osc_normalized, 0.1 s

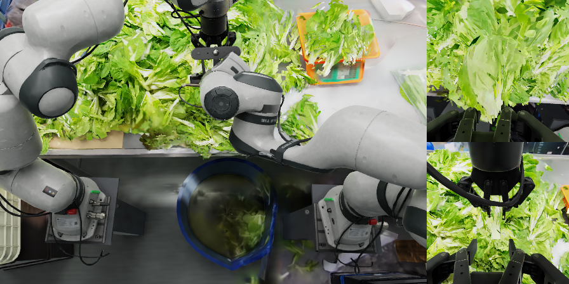R 337 2 336, 63 6 -77, 9 -100 0, 56. L 421 7 293, -26 -2 -97, 10 -100 -1, 32. Camera -152 -13 1193, 31 1 -95, 3 -100 0

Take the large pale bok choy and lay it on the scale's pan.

[0.000, 0.000, 0.000, 0.000, 0.000, 0.000, -0.25, 0.000, 0.000, 0.000, 0.000, 0.000, 0.000, 0.30]
